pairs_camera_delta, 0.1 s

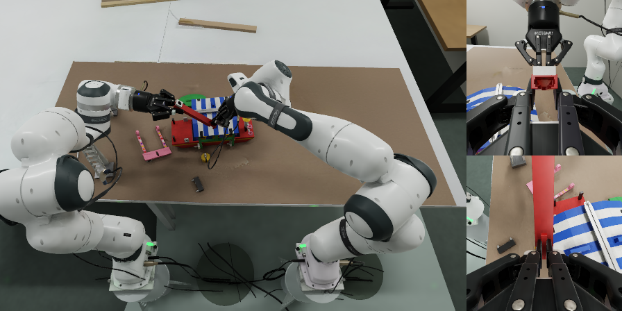R -69 -126 1046, -62 36 69, 12 -83 54, 8. L -188 -169 1004, 98 17 6, -11 84 -54, 26. Camera 1126, 2 -46 -89

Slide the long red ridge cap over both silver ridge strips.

R: position x=+2 y=+0 z=-1 rotation rx=+0.1 ry=+0.0 rz=+0.0 grip=-8 | L: position x=+1 y=+1 z=+0 rotation rx=+0.0 ry=+0.0 rz=+0.1 grip=-26
